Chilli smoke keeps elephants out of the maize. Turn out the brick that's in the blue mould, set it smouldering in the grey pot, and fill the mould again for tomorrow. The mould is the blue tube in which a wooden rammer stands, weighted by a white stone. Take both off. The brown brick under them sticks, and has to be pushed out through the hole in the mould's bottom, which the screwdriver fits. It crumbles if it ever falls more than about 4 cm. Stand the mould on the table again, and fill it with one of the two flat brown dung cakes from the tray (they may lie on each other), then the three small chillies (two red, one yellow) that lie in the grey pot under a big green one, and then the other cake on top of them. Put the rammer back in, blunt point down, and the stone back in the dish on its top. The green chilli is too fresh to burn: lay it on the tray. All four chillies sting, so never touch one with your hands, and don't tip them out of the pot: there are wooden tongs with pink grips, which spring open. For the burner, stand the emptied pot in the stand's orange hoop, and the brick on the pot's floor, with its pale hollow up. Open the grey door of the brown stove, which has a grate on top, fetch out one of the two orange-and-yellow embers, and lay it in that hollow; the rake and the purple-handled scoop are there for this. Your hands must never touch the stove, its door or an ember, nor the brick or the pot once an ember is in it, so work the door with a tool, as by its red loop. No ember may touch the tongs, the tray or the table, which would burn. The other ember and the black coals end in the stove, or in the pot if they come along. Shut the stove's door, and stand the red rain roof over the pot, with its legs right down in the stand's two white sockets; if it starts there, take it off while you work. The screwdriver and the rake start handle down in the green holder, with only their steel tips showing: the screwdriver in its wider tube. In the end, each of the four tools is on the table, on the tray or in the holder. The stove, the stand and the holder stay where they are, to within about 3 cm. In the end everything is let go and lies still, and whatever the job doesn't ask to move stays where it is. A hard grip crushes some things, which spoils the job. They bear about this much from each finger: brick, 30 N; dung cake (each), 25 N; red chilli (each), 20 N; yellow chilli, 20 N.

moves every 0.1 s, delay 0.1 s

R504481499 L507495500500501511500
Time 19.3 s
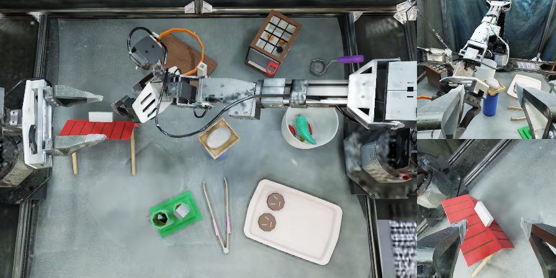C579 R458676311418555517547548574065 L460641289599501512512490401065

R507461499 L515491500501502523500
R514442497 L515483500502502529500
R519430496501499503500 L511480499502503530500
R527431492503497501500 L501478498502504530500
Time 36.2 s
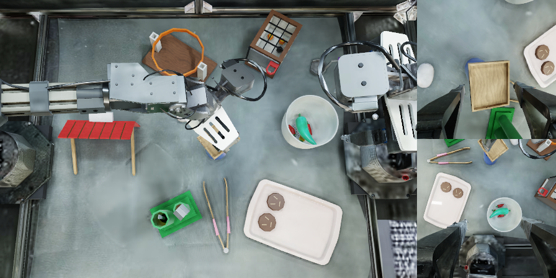C579 R555622285465594498495500600065 L512675290536593497560475424064

L496514499
L495510499
L495506500
L495506500
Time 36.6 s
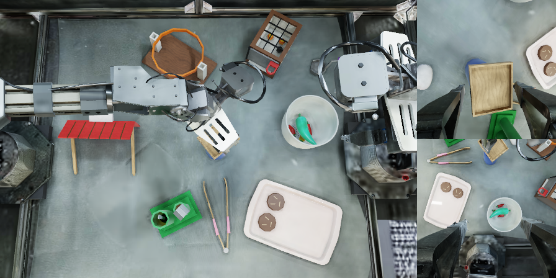C579 R555622285465594498495500600065 L512677290536593498560475424064

L497506497
L500505494
L502504491
L504501490
L504499494
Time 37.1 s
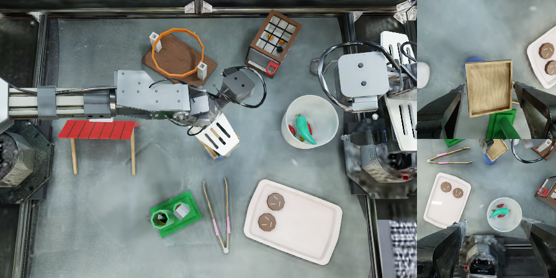C579 R555622285465594498495500600065 L512679288534594497561476424064

L503498497
L502500499
L502501498
L502503498
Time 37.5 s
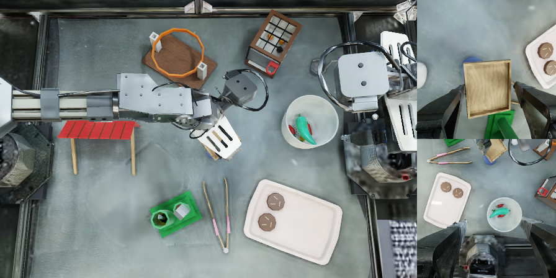C579 R555622285465594498495500600065 L513680287534594497561476424064

L502504498
L501504497
L500506497
L499505497
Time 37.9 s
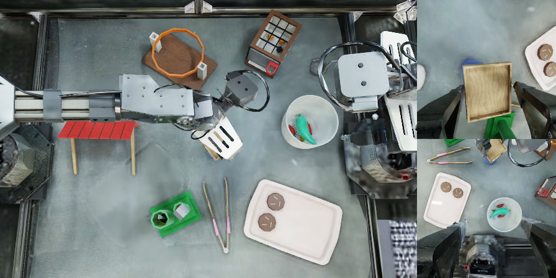C579 R555622285465594498495500600065 L514680287535594498560476424064

L498505498
L496504499504500504500
L496504500507500506500
L497501500510501507500
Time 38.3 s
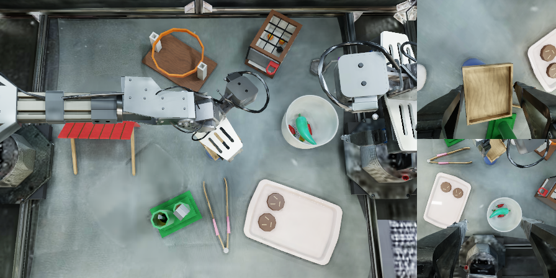C579 R555622285465594498495500600065 L513682287533595500562479424064

L498499500510501507500
L498499502511501508500
L498498503511500508500
L499497502507500505500
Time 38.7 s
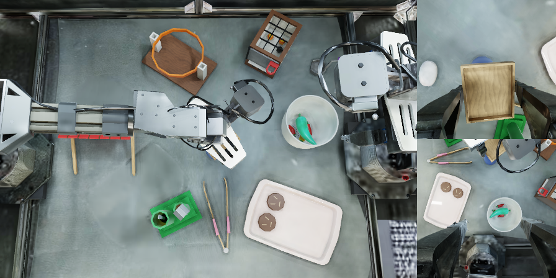C579 R555622285465594498495500600065 L512683287523597511562494422064

L500497502503500502500
L500497502501500500485
L500497502501500500485
L500497501500500500490
